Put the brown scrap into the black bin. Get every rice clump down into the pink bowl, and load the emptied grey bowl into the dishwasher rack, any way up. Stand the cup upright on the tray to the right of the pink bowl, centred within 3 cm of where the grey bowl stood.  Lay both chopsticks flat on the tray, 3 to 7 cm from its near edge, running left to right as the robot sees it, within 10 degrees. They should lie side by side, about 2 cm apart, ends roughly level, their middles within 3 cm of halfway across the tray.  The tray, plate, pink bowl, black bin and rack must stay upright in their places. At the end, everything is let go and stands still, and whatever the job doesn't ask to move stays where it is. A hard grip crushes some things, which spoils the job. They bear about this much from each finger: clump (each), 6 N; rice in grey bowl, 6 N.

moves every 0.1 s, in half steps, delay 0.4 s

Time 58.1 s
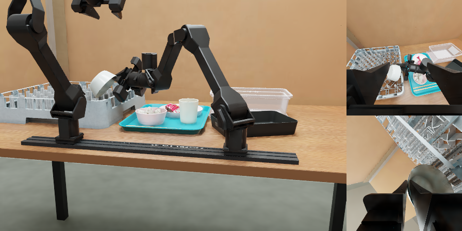C513 R437538585416502555462570440003 L442482552531556577593501463085

R504528499
R504518501
R500514498
R500506498
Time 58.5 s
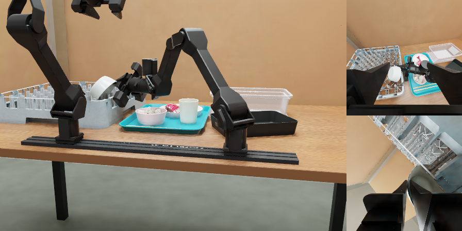C513 R438543585417502555462570440003 L442482552531556577593501463085

hold
R500500500500500500515
R500500500500500500515
R500500500500500500513
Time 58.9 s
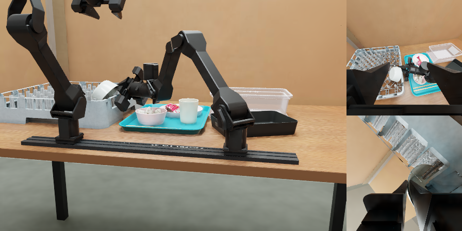C513 R439547585417502555462570440003 L442482552531556577593501463085

R499504498
hold
hold
hold
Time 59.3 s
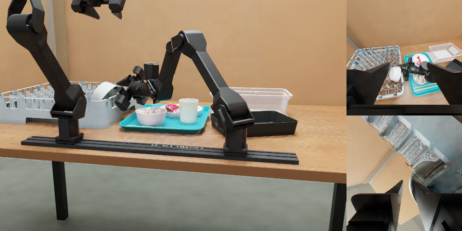C513 R439546585417501556461570441019 L442482552531556577593501463085

hold
hold
R510498494
R519494488
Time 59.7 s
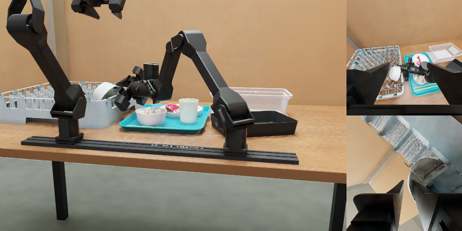C513 R439546585417501556461570440017 L442482552531556577593501463085

R526492486
R526490486
R516488492
R524466487
R538442478500504500500
R567428505500516500540
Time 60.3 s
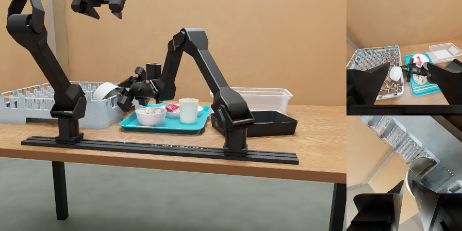C513 R442546582416503555462570439017 L442482552531556577593501463085

R584430536501526502540
R597434550501530502538
R597434543502530500516
R599436534500530500500
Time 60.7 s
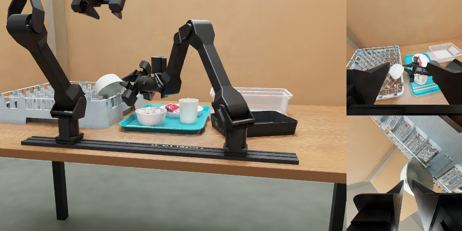C513 R448539579417503556461570440024 L442482552531556577593501463085

R602436528500530500500
R604436520500530500500
R605434515500530500500
R605434506500530502500
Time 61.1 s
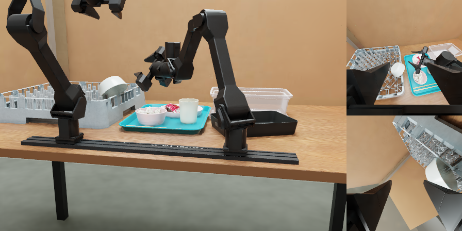C513 R467526587430502571450570449070 L442482552531556577593501463085

R605434500501528502500
R604434494502528500500
R604436487500530500500
R564462490500518500500
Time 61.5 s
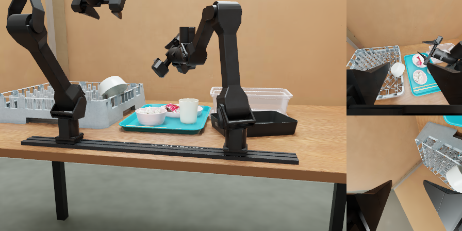C513 R487513592446502584441570460069 L442482552531556577593501463085

R523486497500506500500
hold
hold
R500494500
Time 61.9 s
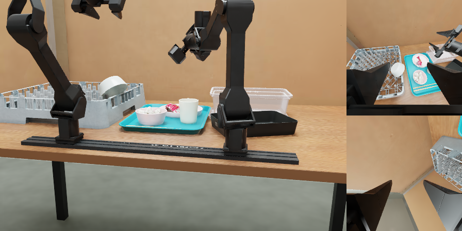C513 R507501591463502593434570472069 L442482552531556577593501463085

R500494500
hold
hold
hold
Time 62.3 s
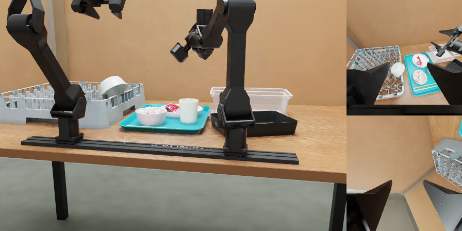C513 R508500590464502593434570472069 L442482552531556577593501463085

hold
R498502500503500497500
R496504501504500491500
R491508502505500487500
R487510501506498483500
R487514503507498479500
R483514502510498476500
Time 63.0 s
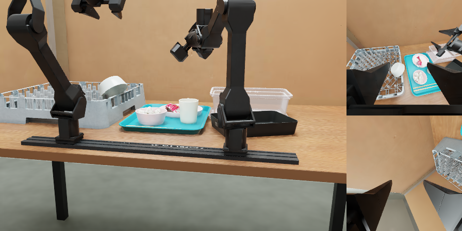C513 R508500590464502593435571473069 L442482552531556577593501463085

R481518504511498472500
R477518501514496468500
R477520503515496464500
R473524502515496462500
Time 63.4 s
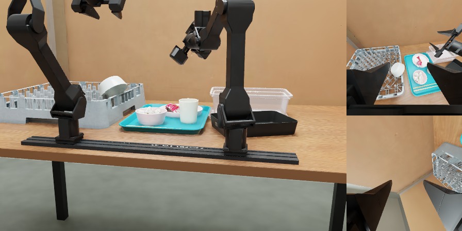C513 R506502591463502593445580476069 L442482552531556577593501463085

R471526501515496461500
R471526499518496459500
R469528499518496457500
R467526498521496456500
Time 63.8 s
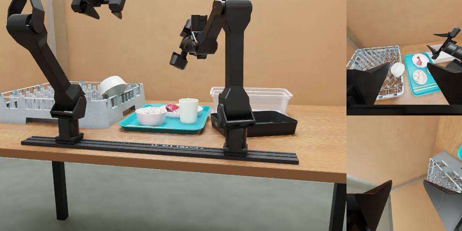C513 R501505591460502592465592483069 L442482552531556577593501463085

R466528498521496454500
R467530498524496452500
R466532496524494450500
R464532496526494451500
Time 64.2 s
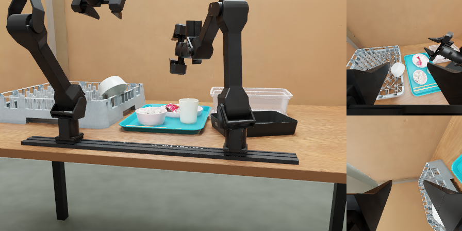C513 R495510591457502590493600495069 L442482552531556577593501463085

R465532494526494449500
R465532492526494449500
R465532492528494449500
R463534489528494451500
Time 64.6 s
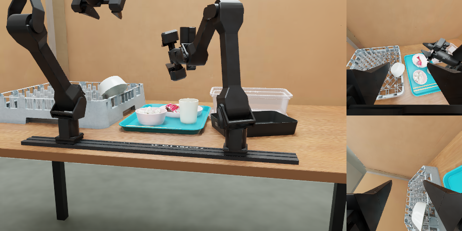C513 R488516590454502589526596512069 L442482552531556577593501463085

R466534488528494451500
R468532488530494452500
R466532488530494452500
R468530486529494454500
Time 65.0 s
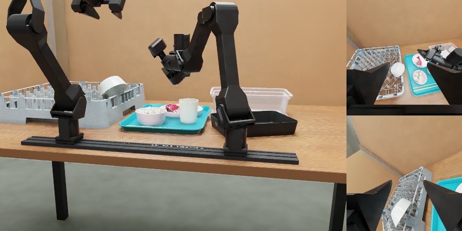C513 R480522588449501586556577531069 L442482552531556577593501463085

R468532486529494455500
R471530485529494455500
R473528485529496457500
R473528485528496459500
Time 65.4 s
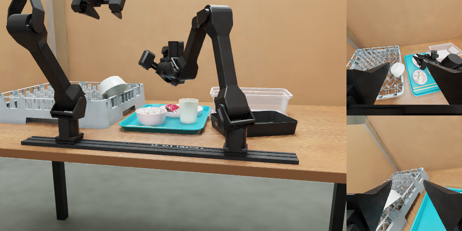C513 R474529585445501584574547548069 L442482552531556577593501463085

R475528486528494461500
R475526484525494463500
R477522484524494467500
R479520485524496469500
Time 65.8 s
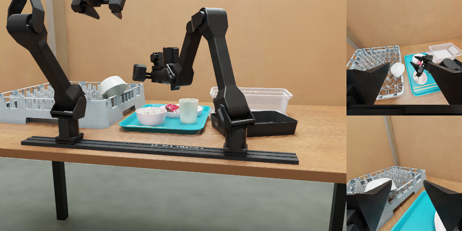C513 R468535582442502581581512558069 L442482552531556577593501463085

R481520485521496472500
R482518488519496474500
R484516488518496477500
R486514490517496479500
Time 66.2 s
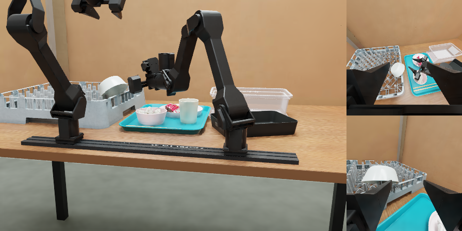C513 R463540579438502579577482561069 L442482552531556577593501463085

R490512491514498483500
R492510492510498486500
R495508495506498491500
R499506498503500495500
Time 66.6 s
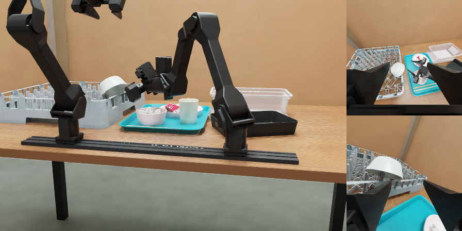C513 R460543577436502577570461560069 L442482552531556577593501463085

R500504498
hold
hold
hold
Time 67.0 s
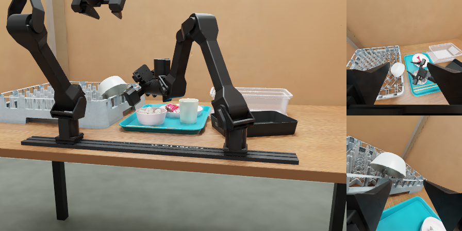C513 R458545576435502576566452558069 L442482552531556577593501463085

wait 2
R491502510502502500460
R483500519501504502460
R478500522500504502469
R478500522500504502491
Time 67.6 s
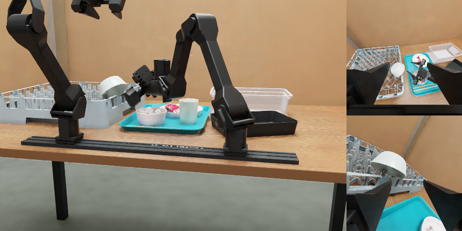C513 R458545576435503576566451558069 L442482552531556577593501463085

R478502522500504500508
R487502513
R487502513
R483502519
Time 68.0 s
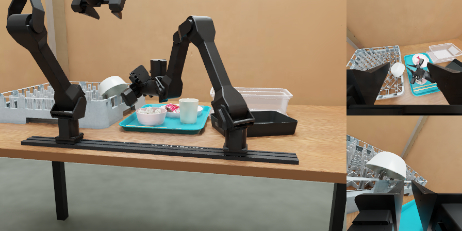C513 R455545579437501577567451556021 L442482552531556577593501463085

R480502524
R480502524
R485502521
R489502514
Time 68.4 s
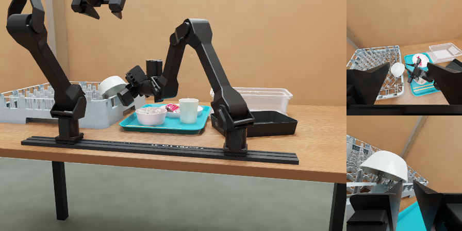C513 R452546582438502578568451555023 L442482552531556577593501463085

R492500508
R495500505502500500477
R498500501502500500477
R500498500500500500491
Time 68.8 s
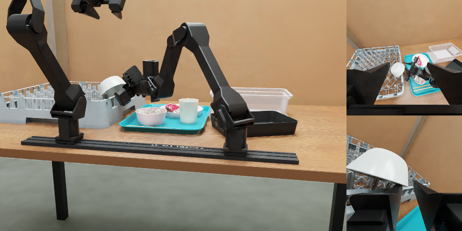C513 R449546586438502578568451555023 L442482552531556577593501463085

hold
hold
hold
hold
